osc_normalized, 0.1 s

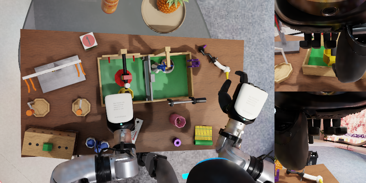R 336 -261 305, 63 -29 -72, -66 30 -69, 28, tips -30 -75 204, -28 -119 215, -11 -72 124, 12 -75 124, 33 -86 130. L 239 72 220, 17 -24 -96, 98 15 14, 17, tips 3 85 197, 4 120 205, 10 76 122, 32 81 120, 54 87 122. Camera 314 189 1016, -4 -18 -98, 3 -98 18

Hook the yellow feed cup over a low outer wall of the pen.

[0.000, 0.000, 0.000, 0.000, 0.000, 0.000, 0.37, 0.000, 0.000, 0.000, 0.000, 0.000, 0.000, 0.000, 0.000, 0.000, 0.000, 0.000, 0.000, 0.000, 0.000, 0.000, 0.001, -0.005, 0.000, 0.000, 0.000, 0.000, 1.00, 0.000, 0.000, 0.000, 0.000, 0.000, 0.000, 0.000, 0.000, 0.000, 0.000, 0.000, 0.000, 0.000, 0.000, 0.000]
